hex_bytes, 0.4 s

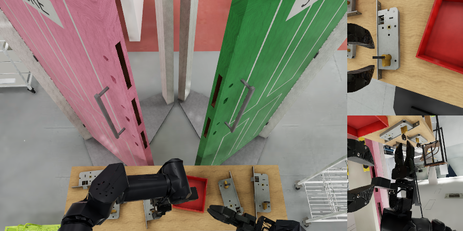R 134 1090 145, -92 -5 39, 10 -99 12, 42. L -93 1212 163, -31 95 -6, 17 0 -98, 39. Camera 1148, 0 90 44, 100 0 0

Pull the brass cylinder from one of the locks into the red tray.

8008008008008008008DD8597EA9168067F97F2BCA
